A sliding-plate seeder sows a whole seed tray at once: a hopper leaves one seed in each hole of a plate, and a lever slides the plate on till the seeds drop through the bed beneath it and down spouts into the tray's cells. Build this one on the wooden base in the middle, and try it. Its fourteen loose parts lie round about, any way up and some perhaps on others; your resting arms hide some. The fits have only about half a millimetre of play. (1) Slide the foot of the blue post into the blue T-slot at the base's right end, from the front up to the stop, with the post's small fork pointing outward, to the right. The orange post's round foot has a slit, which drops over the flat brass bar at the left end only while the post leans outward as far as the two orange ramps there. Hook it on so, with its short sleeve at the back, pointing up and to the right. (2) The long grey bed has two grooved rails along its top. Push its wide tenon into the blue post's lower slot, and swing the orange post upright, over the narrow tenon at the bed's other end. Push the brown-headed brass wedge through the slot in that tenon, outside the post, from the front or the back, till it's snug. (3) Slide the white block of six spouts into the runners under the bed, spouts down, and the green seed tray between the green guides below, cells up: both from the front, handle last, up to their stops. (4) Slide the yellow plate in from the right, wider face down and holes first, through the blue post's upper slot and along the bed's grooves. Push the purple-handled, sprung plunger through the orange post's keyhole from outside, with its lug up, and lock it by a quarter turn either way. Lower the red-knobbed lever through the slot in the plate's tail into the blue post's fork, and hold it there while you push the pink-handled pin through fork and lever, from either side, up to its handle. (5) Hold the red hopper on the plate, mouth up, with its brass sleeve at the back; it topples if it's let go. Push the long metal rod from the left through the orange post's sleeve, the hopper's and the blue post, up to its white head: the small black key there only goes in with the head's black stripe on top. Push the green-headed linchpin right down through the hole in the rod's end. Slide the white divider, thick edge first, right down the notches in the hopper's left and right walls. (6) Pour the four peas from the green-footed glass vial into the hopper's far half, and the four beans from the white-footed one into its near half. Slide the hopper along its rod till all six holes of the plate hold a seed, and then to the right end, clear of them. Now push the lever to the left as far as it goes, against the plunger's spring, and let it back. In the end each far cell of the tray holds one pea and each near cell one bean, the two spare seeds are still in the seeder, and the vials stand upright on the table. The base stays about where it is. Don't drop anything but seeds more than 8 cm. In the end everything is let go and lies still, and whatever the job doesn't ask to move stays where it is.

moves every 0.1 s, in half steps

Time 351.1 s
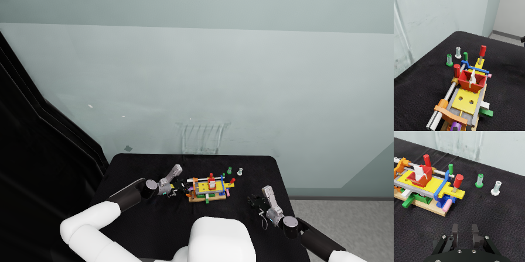C546 R580757376457548577588500548021e645684267 L492758391571556542552499414013e397689307

L440496478496476502500
L442494477496476502500
L434496478498472504500
L442496479498476504500
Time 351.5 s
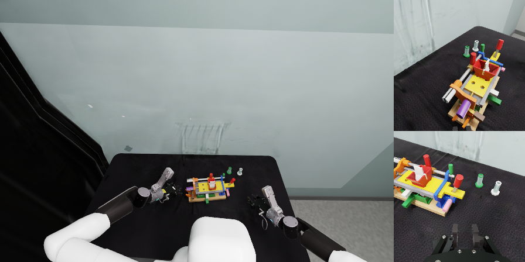C546 R580757376457548577588500548021e645684267 L479758387561559553566499425013e391688295

L450496481496478502500
L454494484498480502500
L460496486498484502500
L469498487498486500500
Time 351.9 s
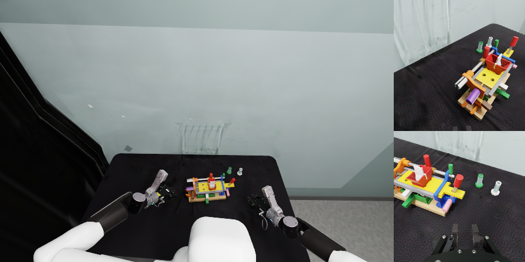C546 R580757376457548577588500548021e645684267 L471757384553560560575499434013e389687287

L475498490498490500500
L481498492498492502500
L483498494500492502500
L485496495500492500500
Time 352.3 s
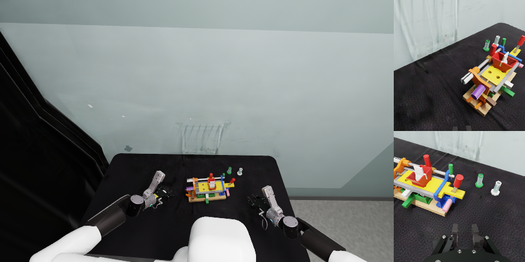C546 R580757376457548577588500548021e645684267 L467757383549561562579500439013e388687283

L485498495500494500500
L485500493498494500500
L485500493498494502500
L491500495
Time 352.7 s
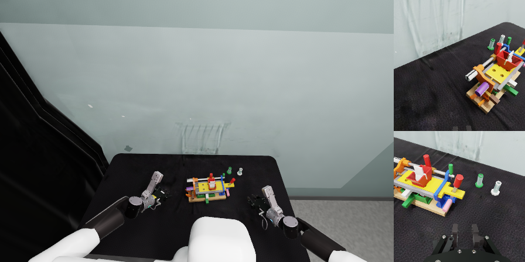C546 R580757376457548577588500548021e645684267 L464757382546562564581500442013e388687280

hold
hold
hold
R496490522502500502500
R492480545
